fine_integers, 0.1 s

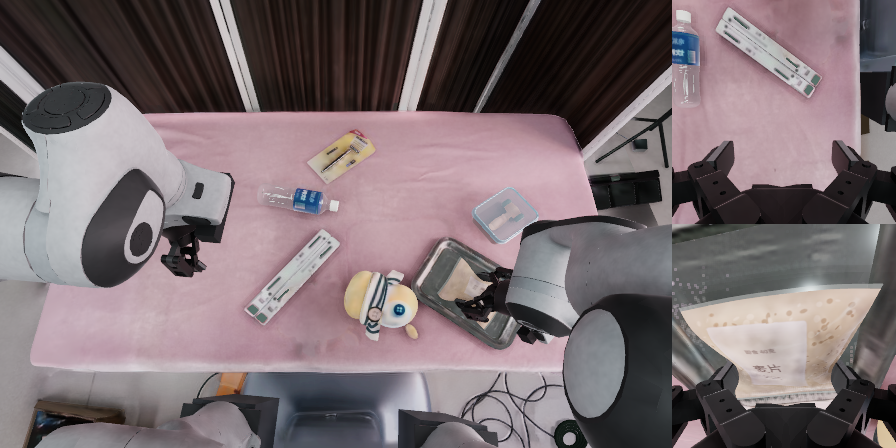R 355 -298 23, 32 40 -86, -76 65 1, 80. L 330 238 314, 2 0 -100, -100 3 -2, 85. Camera 131 -4 873, 40 4 -92, 8 -100 -1
35531,-29777,2259,-11024,23963,3251,8034,32957,23752,31428,-21854,22455,-221,8495

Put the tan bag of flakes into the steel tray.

35966,-29479,2047,-10941,23618,3166,4122,32955,23752,31426,-21855,22455,-220,8495
